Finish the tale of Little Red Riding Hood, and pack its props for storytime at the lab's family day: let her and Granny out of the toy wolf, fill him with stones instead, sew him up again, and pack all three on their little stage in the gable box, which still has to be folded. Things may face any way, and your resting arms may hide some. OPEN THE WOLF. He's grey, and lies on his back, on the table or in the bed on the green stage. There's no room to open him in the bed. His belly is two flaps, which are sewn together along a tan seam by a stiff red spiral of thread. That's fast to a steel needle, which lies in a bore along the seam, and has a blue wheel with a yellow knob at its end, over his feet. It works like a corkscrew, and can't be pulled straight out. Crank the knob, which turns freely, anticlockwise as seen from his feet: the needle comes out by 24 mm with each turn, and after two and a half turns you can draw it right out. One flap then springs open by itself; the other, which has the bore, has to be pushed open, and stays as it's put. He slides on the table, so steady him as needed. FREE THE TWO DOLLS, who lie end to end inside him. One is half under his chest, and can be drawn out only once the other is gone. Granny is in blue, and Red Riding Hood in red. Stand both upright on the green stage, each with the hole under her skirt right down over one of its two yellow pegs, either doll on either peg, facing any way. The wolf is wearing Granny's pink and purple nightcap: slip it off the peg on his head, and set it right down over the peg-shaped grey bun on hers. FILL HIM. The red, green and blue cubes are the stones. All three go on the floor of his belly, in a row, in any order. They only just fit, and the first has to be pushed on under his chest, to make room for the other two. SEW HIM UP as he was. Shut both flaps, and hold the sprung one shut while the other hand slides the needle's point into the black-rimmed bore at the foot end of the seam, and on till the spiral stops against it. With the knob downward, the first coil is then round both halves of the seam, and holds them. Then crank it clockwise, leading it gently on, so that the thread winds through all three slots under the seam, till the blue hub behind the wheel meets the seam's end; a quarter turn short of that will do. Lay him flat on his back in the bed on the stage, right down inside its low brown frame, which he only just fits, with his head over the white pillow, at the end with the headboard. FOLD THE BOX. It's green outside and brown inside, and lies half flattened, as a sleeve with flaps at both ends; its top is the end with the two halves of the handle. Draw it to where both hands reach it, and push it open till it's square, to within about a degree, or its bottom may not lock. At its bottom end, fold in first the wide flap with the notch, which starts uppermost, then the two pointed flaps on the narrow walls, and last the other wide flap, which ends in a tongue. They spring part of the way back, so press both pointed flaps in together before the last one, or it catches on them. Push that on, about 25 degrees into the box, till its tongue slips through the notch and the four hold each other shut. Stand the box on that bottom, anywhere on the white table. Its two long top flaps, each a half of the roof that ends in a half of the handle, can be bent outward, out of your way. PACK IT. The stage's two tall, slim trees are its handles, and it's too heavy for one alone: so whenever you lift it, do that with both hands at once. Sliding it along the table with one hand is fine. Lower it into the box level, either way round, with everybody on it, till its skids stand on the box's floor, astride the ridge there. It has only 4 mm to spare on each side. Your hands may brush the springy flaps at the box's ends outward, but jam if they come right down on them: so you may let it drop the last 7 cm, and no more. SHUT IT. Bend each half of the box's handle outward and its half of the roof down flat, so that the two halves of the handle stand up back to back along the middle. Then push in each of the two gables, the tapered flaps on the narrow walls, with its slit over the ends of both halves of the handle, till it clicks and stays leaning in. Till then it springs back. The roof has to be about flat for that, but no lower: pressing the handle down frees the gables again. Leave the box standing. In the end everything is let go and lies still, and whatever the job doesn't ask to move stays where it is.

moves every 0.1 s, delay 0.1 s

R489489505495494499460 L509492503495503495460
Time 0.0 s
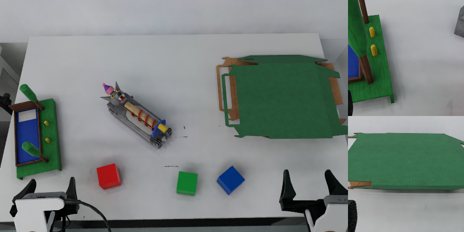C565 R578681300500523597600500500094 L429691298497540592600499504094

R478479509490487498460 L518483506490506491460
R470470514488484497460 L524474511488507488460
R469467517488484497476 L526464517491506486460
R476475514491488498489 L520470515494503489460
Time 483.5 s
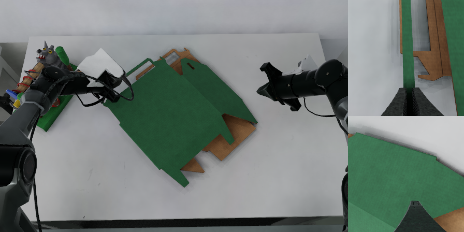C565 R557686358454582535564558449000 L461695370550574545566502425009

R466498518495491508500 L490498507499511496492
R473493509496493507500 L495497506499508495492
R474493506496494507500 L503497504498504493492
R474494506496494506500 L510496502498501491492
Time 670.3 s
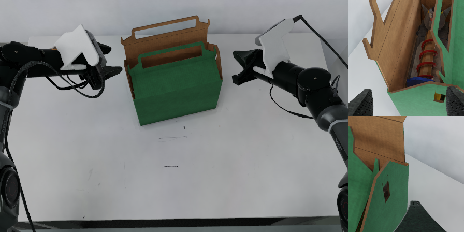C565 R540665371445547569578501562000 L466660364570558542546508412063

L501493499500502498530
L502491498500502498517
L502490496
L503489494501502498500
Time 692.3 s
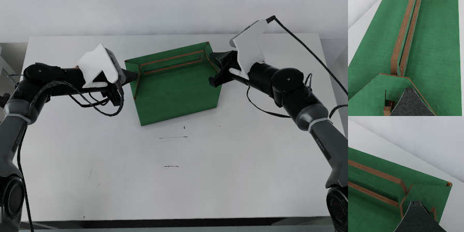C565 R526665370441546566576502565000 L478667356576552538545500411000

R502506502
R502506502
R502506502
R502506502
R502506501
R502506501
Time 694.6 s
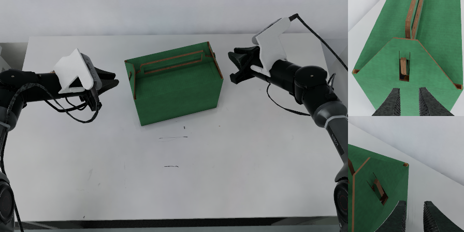C565 R540667373445547569578500563024 L465665353575553541545505411024

R514492502 L484498492503501503500
R518487504500498501530 L480495492505501505530
R523482506500499501530 L474491491508501507530
R519485505500499501516 L479494493506500506516
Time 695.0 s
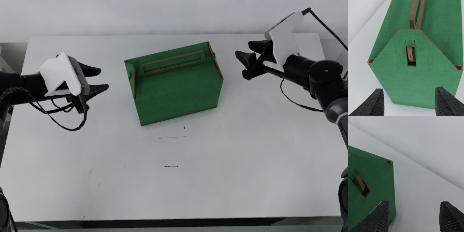C565 R547664374444547568577499564051 L458662351571554545544515412051

R511491502 L489499496503500503500
R503497500 L496504498
L497506499
R501498501 L497507499
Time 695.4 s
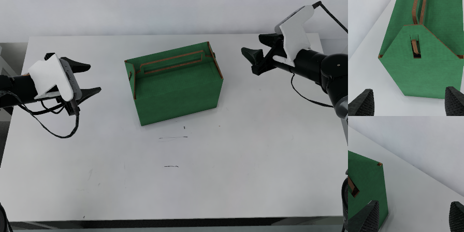C565 R550661375444547568576499565059 L455659350569554548543522412060

R501498501 L497507500
R501498501 L497507500
R501498500 L497507500
R502498500 L497507500
R502498500 L497507500
R501498501 L497507500
R501498500 L497507500
R501498500 L498506500
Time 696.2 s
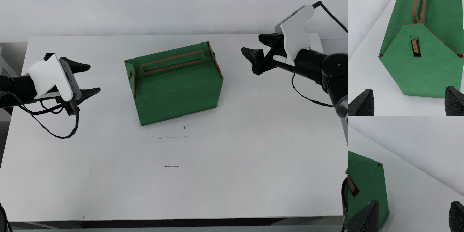C565 R550661375443547567576499565059 L454659350569554548543522413060

R501498501 L499505500
L500504500
L500504500
L500503501
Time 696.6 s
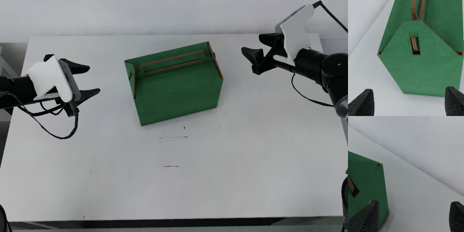C565 R550661375443547567576499565059 L454660350569555547543521412060

L500503501
L500502501
L500502501
L500502501
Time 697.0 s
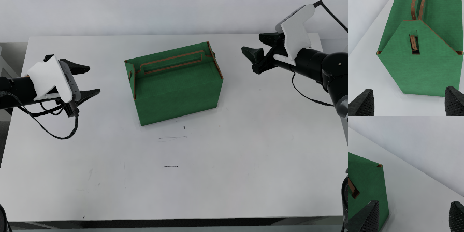C565 R550660375443547567576500565059 L454660349569555547543521412060

L500502501
L500502501
L500502501
hold
hold
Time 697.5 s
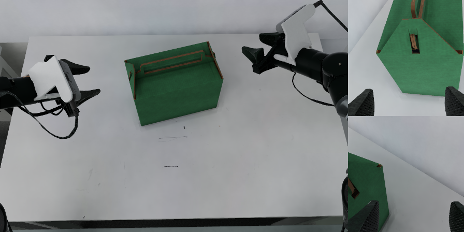C565 R550660375443547567576500565059 L454660350569555547543521412060

hold
hold
hold
hold
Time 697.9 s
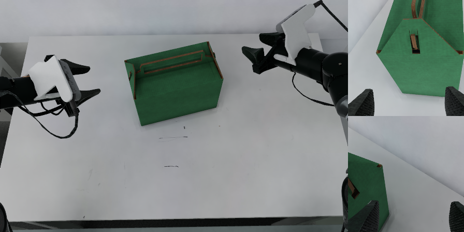C565 R550660375443547567576500565059 L454660350569555547543520412060

hold
hold
hold
hold
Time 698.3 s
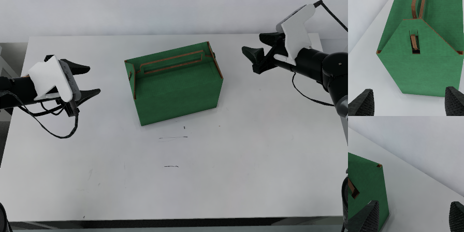C565 R550660375443547567576500565059 L454660350569555547543520412060

hold
hold
hold
hold
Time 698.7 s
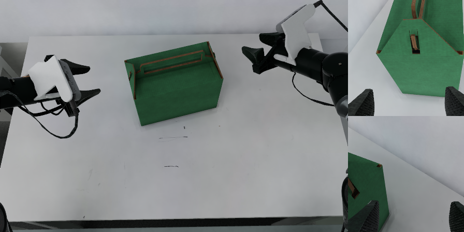C565 R550660375443547567576500565059 L454660350569555547543520412060

done
